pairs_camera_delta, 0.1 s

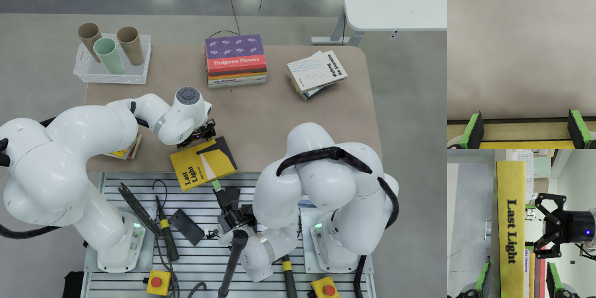R -29 137 1188, -48 -80 35, 0 -40 -92, 60. L -103 -17 1266, 0 40 92, 93 -34 15, 87. Camera 1171, 0 -40 -92

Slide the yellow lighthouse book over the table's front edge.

R: position x=+0 y=+3 z=+7 rotation rx=+0.1 ry=+0.1 rz=+0.1 grip=+1 | L: position x=+2 y=+7 z=-3 rotation rx=+0.0 ry=-0.3 rz=-0.8 grip=+1
